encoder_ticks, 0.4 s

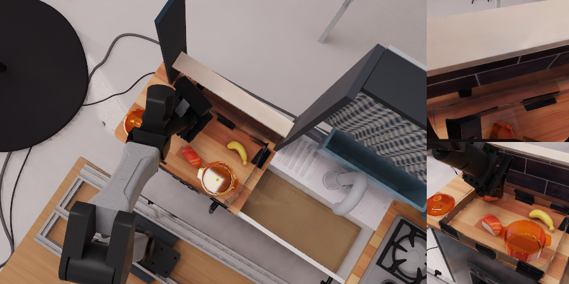R joints 19 90 40 0 25 27, 345 62 30, 69 -21 -69, -29 -96 0, 57. Camera 196 -83 953, 13 7 -99, 53 -85 1
2267,3070,2504,2048,2335,2350,57

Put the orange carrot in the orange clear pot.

2258,3096,2499,2074,2322,2340,57
